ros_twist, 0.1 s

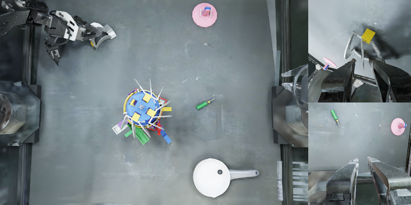R 75 -290 247, 19 41 -89, 96 10 25, 14. L 266 193 38, 4 -65 -75, 56 64 -52, 20. Camera -4 6 721, 6 0 -100, 0 -100 0

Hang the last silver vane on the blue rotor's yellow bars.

right_twist: {linear: {x: 0.000, y: 0.000, z: 0.000}, angular: {x: 0.00, y: 0.00, z: 0.00}}
right_gripper: {position: 0.014}
left_twist: {linear: {x: -0.006, y: 0.000, z: -0.006}, angular: {x: 0.00, y: 0.00, z: 0.00}}
left_gripper: {position: 0.021}
